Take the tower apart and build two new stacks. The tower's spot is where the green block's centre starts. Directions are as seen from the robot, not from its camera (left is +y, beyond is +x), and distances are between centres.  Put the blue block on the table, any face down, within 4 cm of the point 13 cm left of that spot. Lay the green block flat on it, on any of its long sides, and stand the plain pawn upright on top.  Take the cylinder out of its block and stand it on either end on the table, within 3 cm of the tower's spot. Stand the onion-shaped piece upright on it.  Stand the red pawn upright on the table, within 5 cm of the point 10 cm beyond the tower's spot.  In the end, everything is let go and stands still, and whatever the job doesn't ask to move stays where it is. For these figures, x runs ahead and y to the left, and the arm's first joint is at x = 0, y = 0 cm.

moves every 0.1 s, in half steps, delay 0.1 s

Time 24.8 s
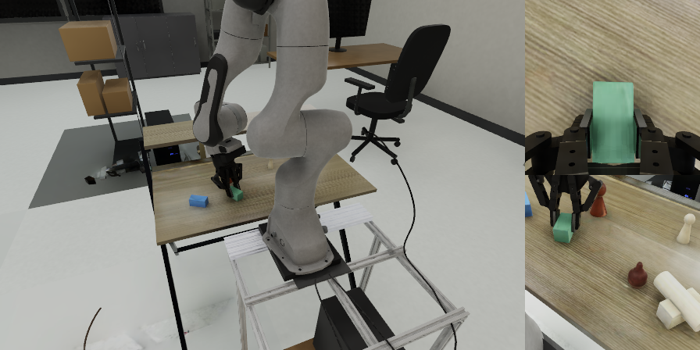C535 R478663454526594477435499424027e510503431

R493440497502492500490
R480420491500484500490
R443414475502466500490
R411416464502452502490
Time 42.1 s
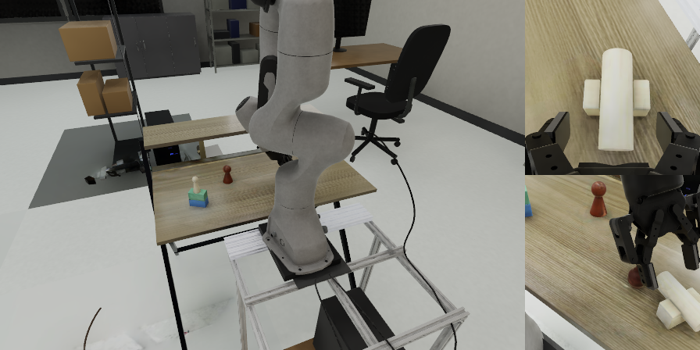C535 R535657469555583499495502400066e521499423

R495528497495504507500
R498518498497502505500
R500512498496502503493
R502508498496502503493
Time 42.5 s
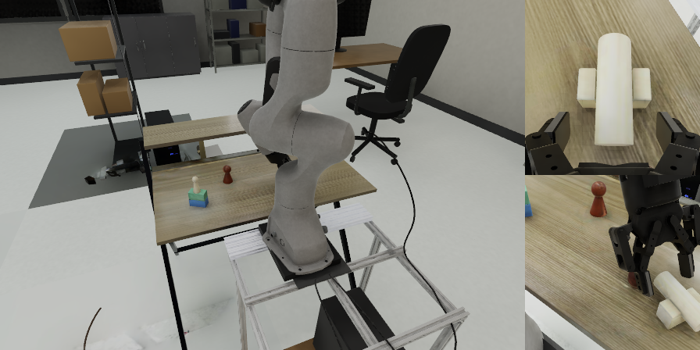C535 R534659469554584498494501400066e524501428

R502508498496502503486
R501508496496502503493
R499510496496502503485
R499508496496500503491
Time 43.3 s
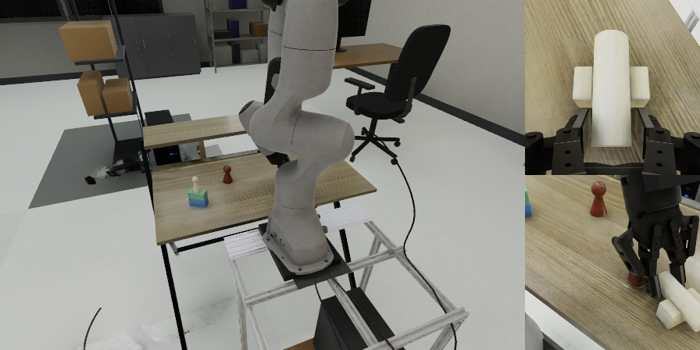C535 R535661469553585496493499400034e525501430

R500498502500500500489
R500498500500500500494
R500496498500500500472
R500496498500500500472
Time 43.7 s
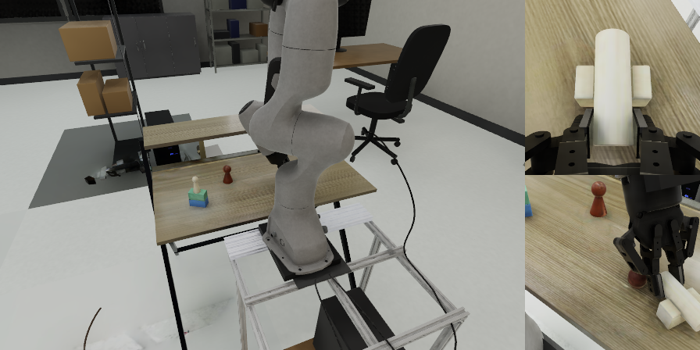C535 R535661469552585496493499400028e525501431

R499482496500500500472
R499470494
R496448490500498502490
R496428490503496504490
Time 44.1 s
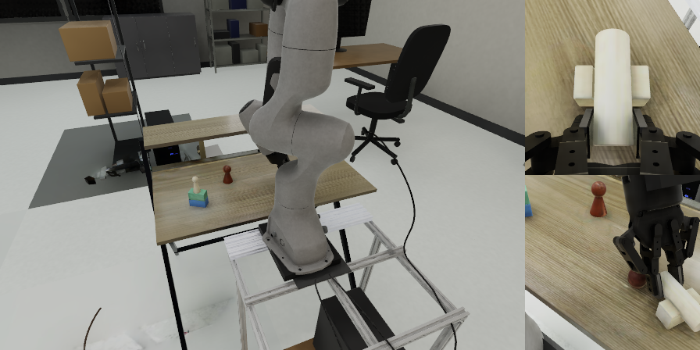C535 R534660468551586492491496400028e524501427

R477418506500488514490
R459416521500480522490
R439426535498474535490
R426440541495472543490
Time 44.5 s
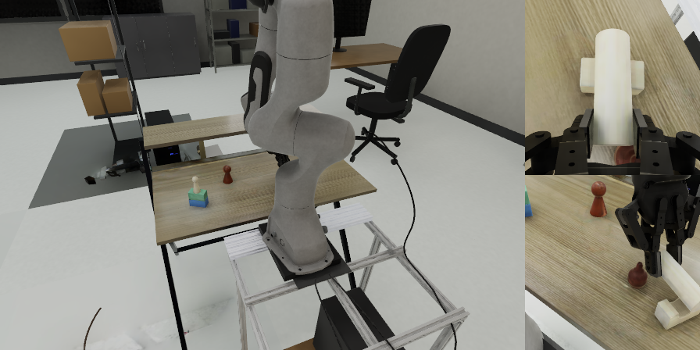C535 R528651471541591489497490401028e519498415

R419454538493472552490
R415464535489472555490
R412470531485472557490
R409472528485472557490
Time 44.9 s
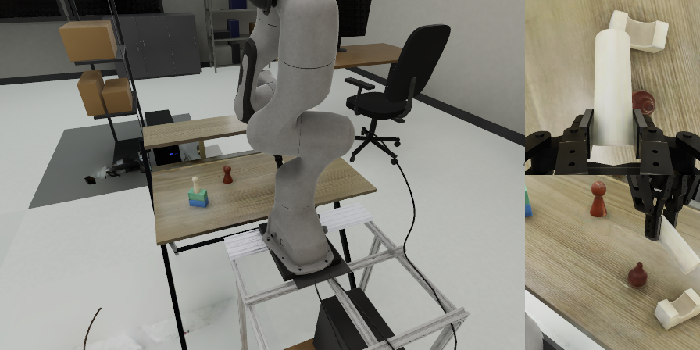C535 R517646476516598486514484402028e520498407

R408476518483472556490
R403480513481472556490
R401484501479472558490
R402488494478472559490
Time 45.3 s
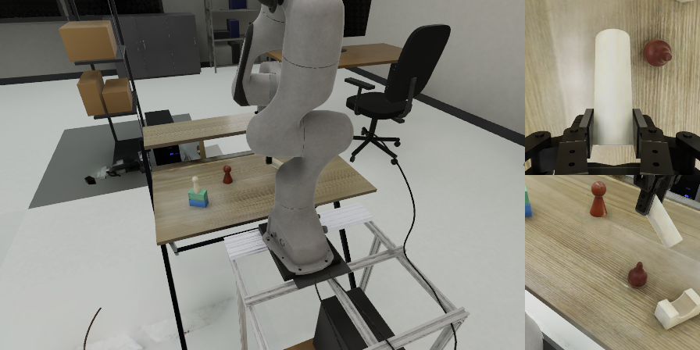C535 R505642477490597477531481407028e523498409

R404492484478472559490
R407494475479472558490
R412496462480474560490
R417498453480474560490
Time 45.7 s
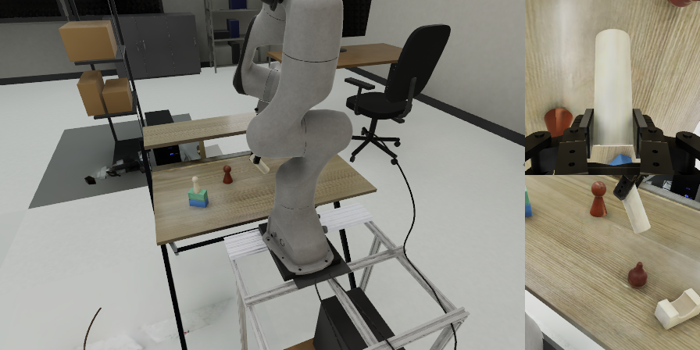C535 R493641473467587463549482415028e524498416

R423500440482474560490
R428504433482474560490
R435508430483476556490
R442512431484478551490
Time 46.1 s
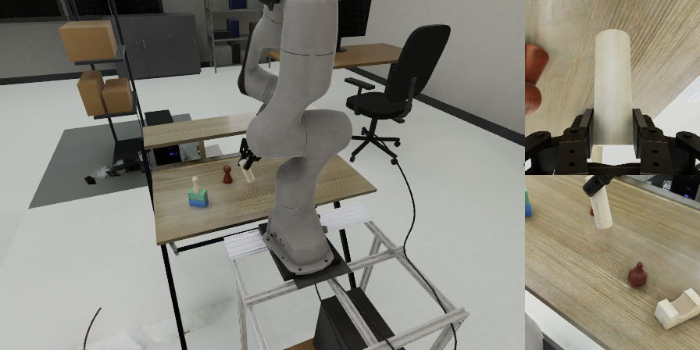C535 R485641462450569448564489424028e523500425

R452518443489484542490
R458520456492488536490
R467522475494492525490
R472522489497494521490
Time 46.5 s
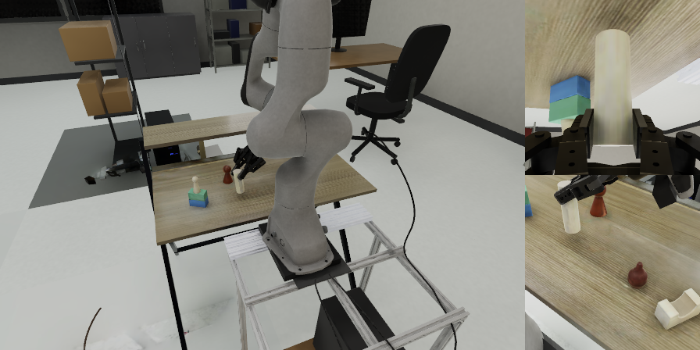C535 R481645452444556439571495430028e521503434

R476518500500496514490
R477514506502498512490
R479510508502500510490
R479508508503502508490
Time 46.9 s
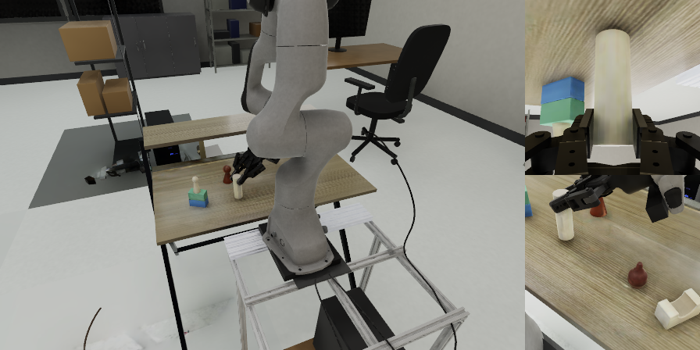C535 R481648451443554438573497431028e520505439

R479504508503502508490
R481500507503502508490
R481500507505500505490
R481498507505500505490
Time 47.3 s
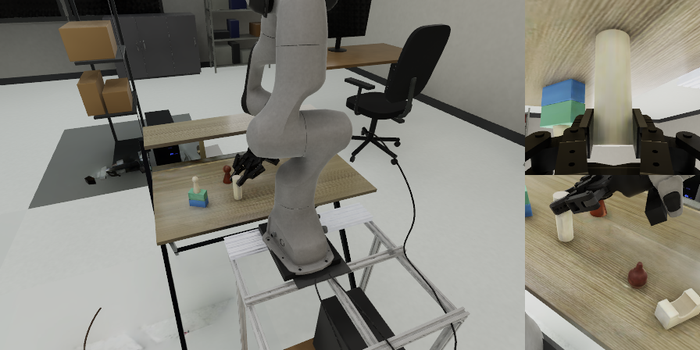C535 R480648452443553437572497431028e520506441

R481498507505502505490
R483498505503500506490
R488500502
R494500501
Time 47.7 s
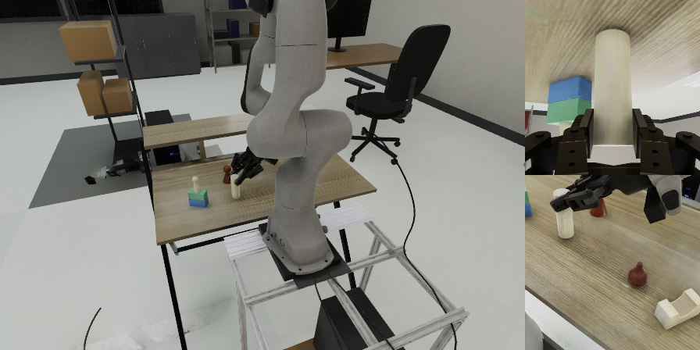C535 R478648452441553439572500431028e520506441

hold
hold
hold
hold
hold
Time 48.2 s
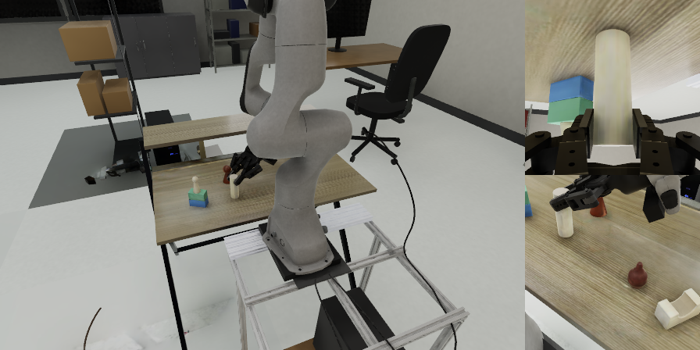C535 R478648453441553438572500431028e519506441

hold
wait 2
R500500500500500500538
R500500500500500500538
R500500500500500500538
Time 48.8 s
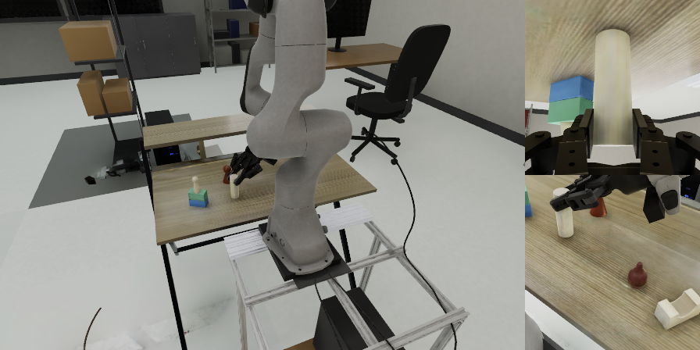C535 R478648453441552438572500431036e519506441

R500498500500500500530
R500486500500500500517
R500474500
R504454499502500498500
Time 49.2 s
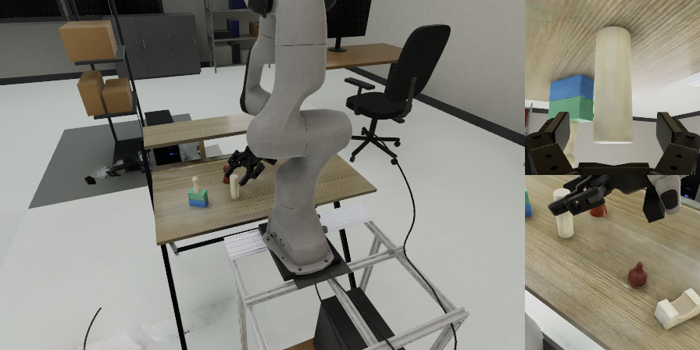C535 R478648453441552438572500431066e519506441

R508434501505500495500
R536428508512496490500
R563430514517492483500
R605450519528488473500
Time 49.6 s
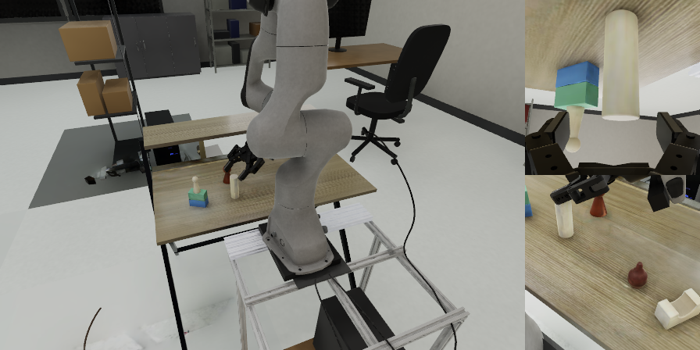C535 R479641456442554439574502432066e521503435

R636468524537484467500
R657494528544482462500
R665512531550482459500
R657530528550482459500
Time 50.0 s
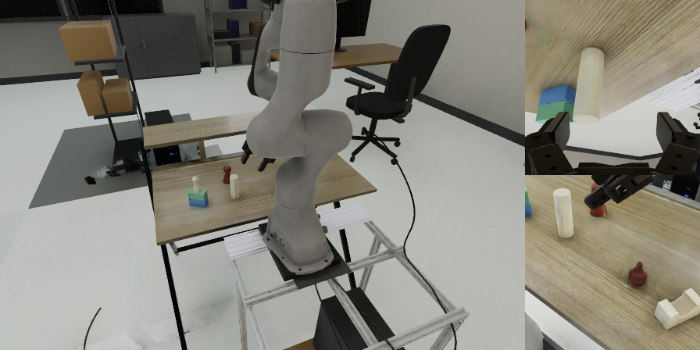C535 R500640462458572446581503441066e525500424

R644540524546482462500
R616546513537484469500
R592548505530486477500
R562542497522490484500
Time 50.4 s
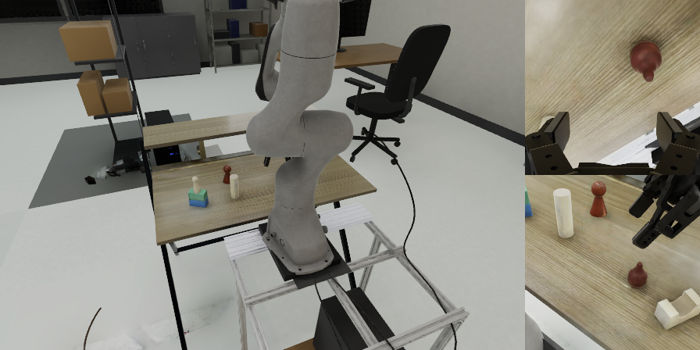C535 R517647467474587459585501448066e528499419

R543538493516492487500
R529526493510494490500
R523516494507494493500
R519508495505496493500
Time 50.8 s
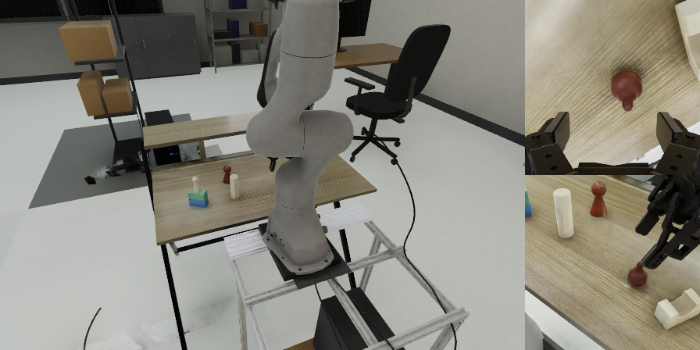C535 R521651467477590463586501449066e528499420

R518506497505496493500
R518504497503496493500
R517504495503496493500
R513504496
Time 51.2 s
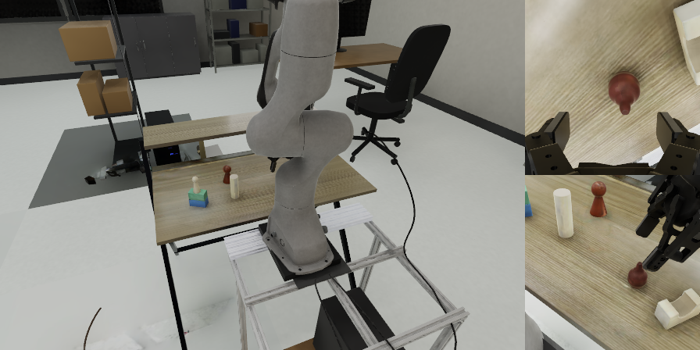C535 R522652467479591463587501451066e528499420

R510502496
R504500497
hold
R496496501
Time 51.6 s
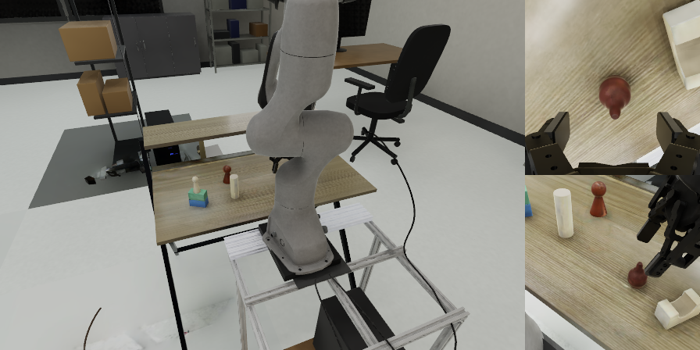C535 R523652466480591464587500451066e528499420

R496496501
R498496500
hold
hold
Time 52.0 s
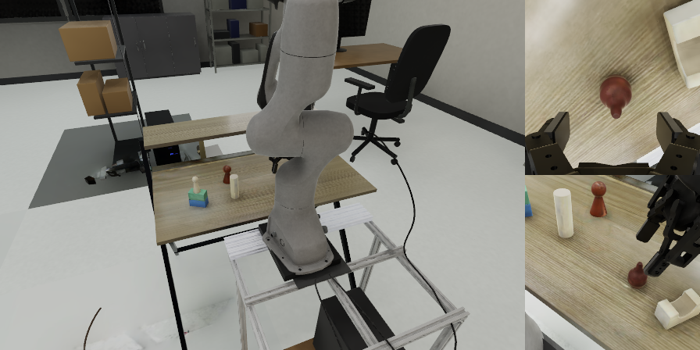C535 R523652466480591464587499451066e528499420

hold
hold
hold
hold
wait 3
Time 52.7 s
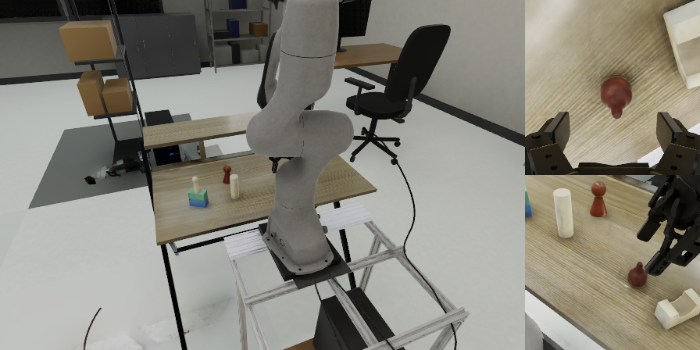C535 R523652466480591464587499451066e528499420

hold
hold
hold
hold
hold
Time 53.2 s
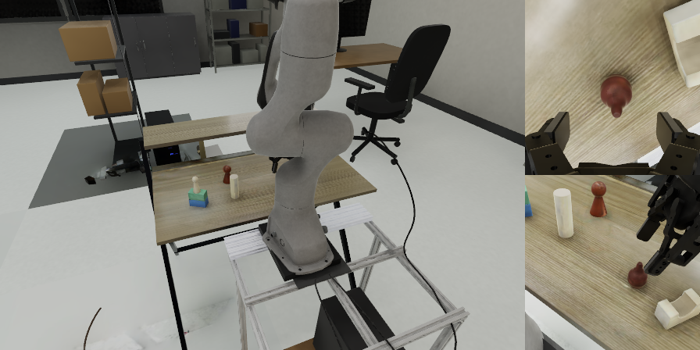C535 R523652466480591464587499451066e528499420

hold
R502508500
R502516498
R503532493
R503548493
R501560492
R497566492
R493560497
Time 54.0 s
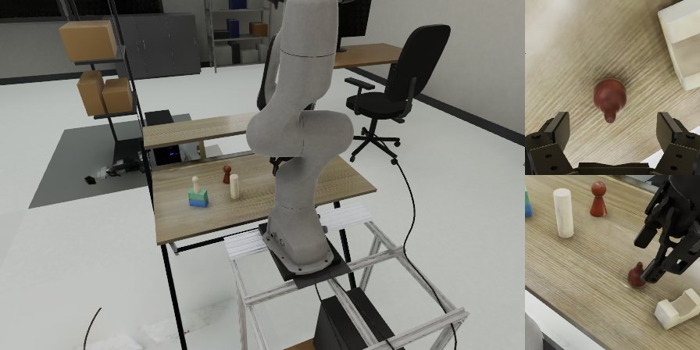C535 R524655464481592465587499450066e528499421

R490552500
R489540504
R487530508
R488524512501498504493
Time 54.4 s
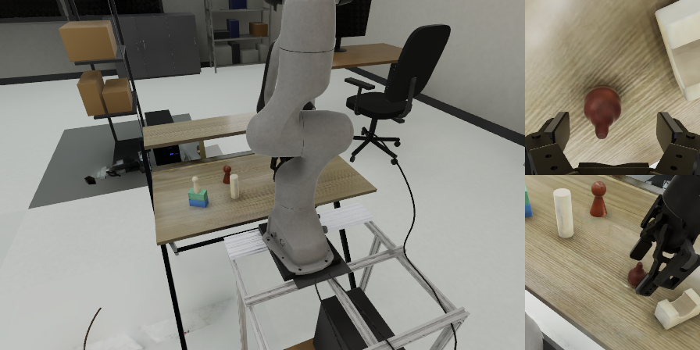C535 R524660462482591464587498450066e527500427

R488522512501498504493
R490520510499498504487
R493518505498500502494
R498516502498500500486
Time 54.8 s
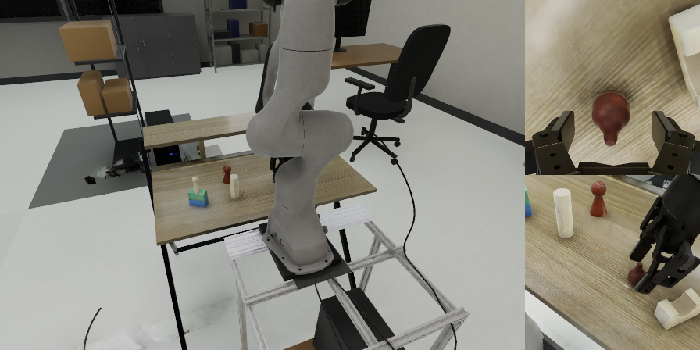C535 R523661464480591465587500451053e527501430

R500510500498500500492
R502504498498500500483
R500498498500500500491
R500494500502500500486
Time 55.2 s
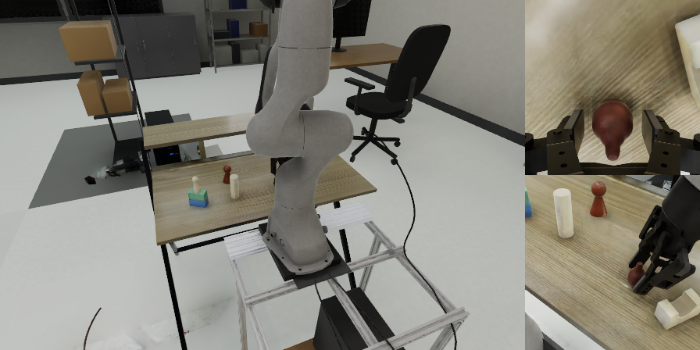C535 R523663464480591464587499451037e526502433

R500492500502500500494
R500492500502500500489
R500492498502500500494
R500492498502500500469
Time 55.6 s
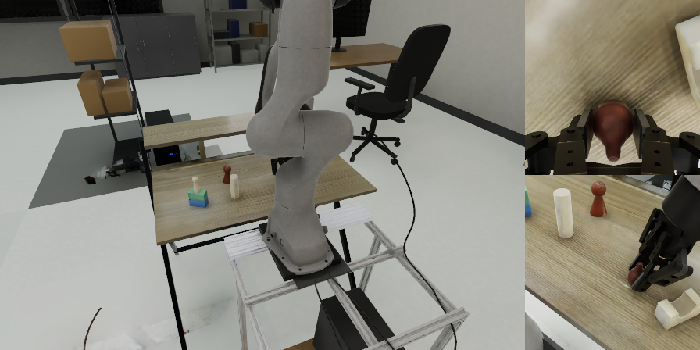C535 R523663464480591464587499451029e526502434

R500492498502500500471
R500478498502500500471
R500464498500500500471
R486438492
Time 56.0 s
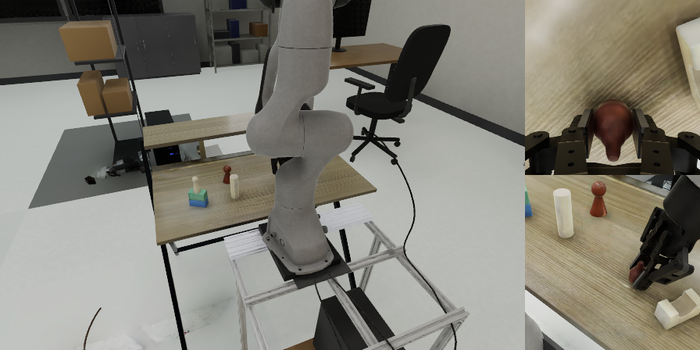C535 R522662465480591465587500451029e526501431

R475416484498498500490
R443400473500494498490
R413392464501490496490
R385398455501486496490
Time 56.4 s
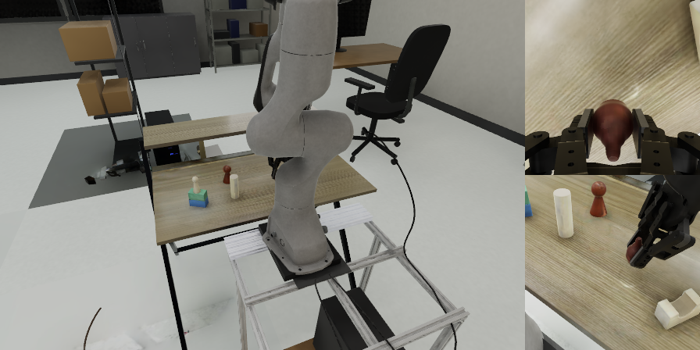C535 R515650465478590463588502453029e527499417

R372406449501482494490
R369424447501484494490
R370440449501488496490
R387462456500492498490
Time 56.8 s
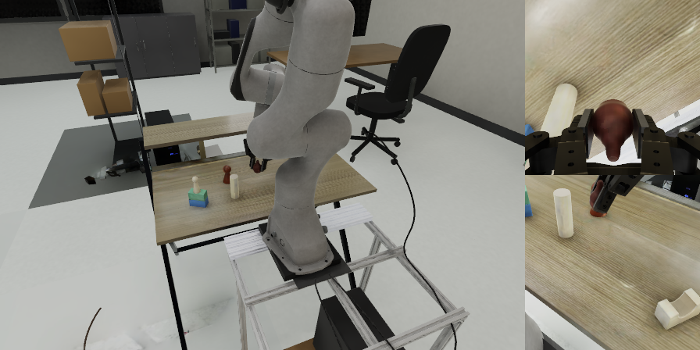C535 R494637459484591463593501463029e527498400

R406478461498494498490
R430496471
R446508481
R466518492497502496490
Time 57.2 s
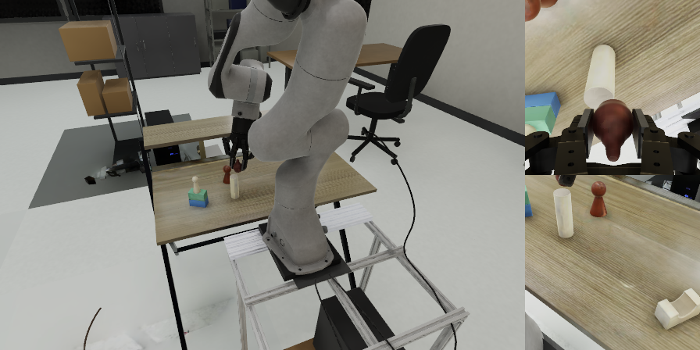C535 R481635453485592462595502468029e527498396

R480528499
R488532502495504497490
R492536501495504497490
R494532501493504497490
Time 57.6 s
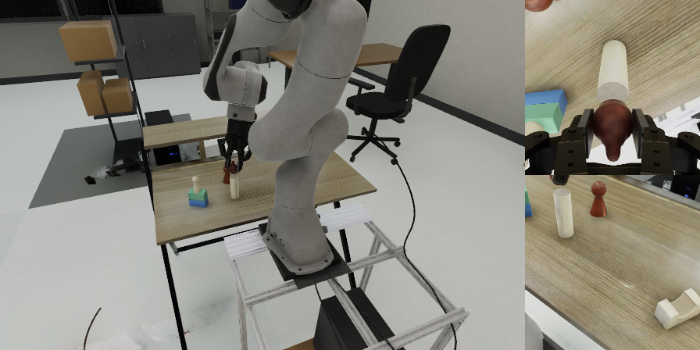C535 R479637453486592463595502468029e526498397

R494530499495502497490
R494522499495502497490
R494518501
R494514501
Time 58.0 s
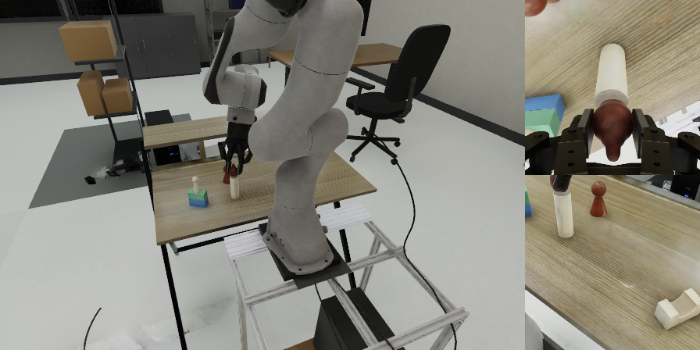C535 R479639453486592463595501467029e525498400

R494512501
R494512501
R494512501
R492512501
R494508503
R494506503
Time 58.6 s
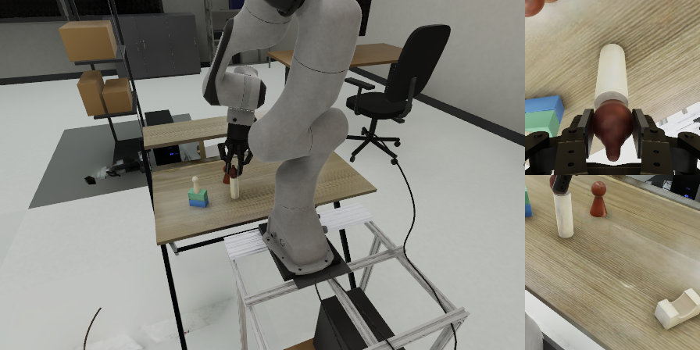C535 R479640453487592462594500467029e524497402

R496502503
hold
hold
hold
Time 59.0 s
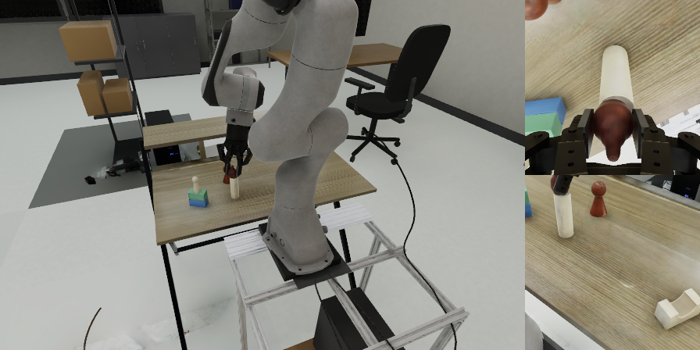C535 R478641453487591461594500467029e523497404

R502498498
R502498498
R502498498
R502498498
R502498498
R502498498
R502498498
R502498498
R502498498
R504498497
R504498497
R504498497
R502498500
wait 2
R502498500500500502537
R502498500500500502537
